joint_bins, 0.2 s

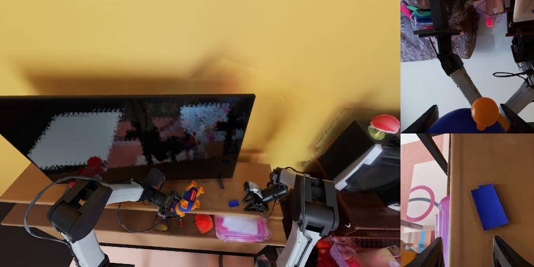R joints -10 117 68 -64 -44 -103, 286 -241 40, -15 74 -66, 97 -1 -23, 42. L joints -23 104 46 -11 77 -106, 215 38 101, -31 -92 -22, 94 -34 9, 51. Camera -57 -34 836, 70 3 -71, 6 -100 2

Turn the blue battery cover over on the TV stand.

129 135 132 127 126 115 110 128 128 128 128 128 128 36
